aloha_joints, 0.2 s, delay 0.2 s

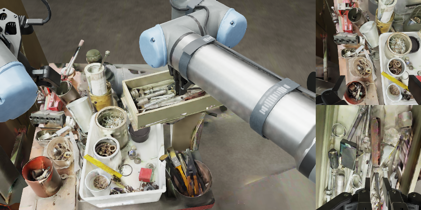R joints -55 -95 -89 -86 90 93, 504 -51 294, 0 0 -100, -85 -52 0, 20. L joints -45 -53 -111 -85 70 41, 368 308 417, 48 0 -88, 0 -100 0, 88. Camera -106 19 854, 69 0 -72, 1 -100 1
[-0.784, -0.916, -1.934, -1.490, 1.228, 0.708, 1.00, -0.952, -1.655, -1.559, -1.499, 1.571, 1.627, 0.23]

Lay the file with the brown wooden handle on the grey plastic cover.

[-0.784, -0.916, -1.934, -1.490, 1.228, 0.708, 1.00, -0.950, -1.663, -1.670, -1.381, 1.571, 1.612, 0.23]
